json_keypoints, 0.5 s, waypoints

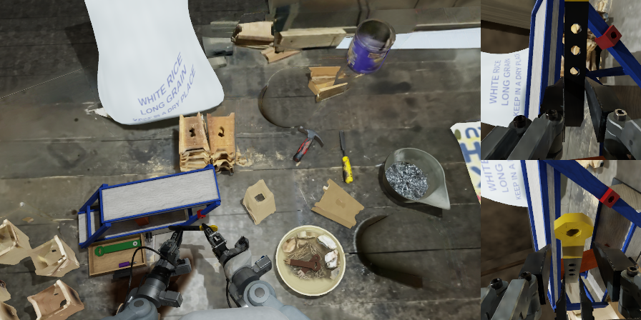R 417 80 252, 78 52 -36, -35 -11 -93, 38. L 420 160 241, 90 -32 -31, -36 -11 -93, 18. Camera 68 -4 1494, 43 -3 -90, -5 -100 1
{"right": {"points": [323.4, 17.7, 295.2, 427.0, 82.9, 279.2, 406.4, 76.4, 225.1]}, "left": {"points": [312.1, 198.9, 277.6, 413.0, 158.3, 223.5, 426.4, 162.5, 258.5]}}

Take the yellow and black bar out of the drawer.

{"right": {"points": [325.3, 19.1, 293.1, 422.9, 82.4, 261.3, 414.3, 79.7, 238.8]}, "left": {"points": [311.9, 199.0, 277.1, 414.5, 158.9, 227.3, 424.6, 162.1, 253.7]}}
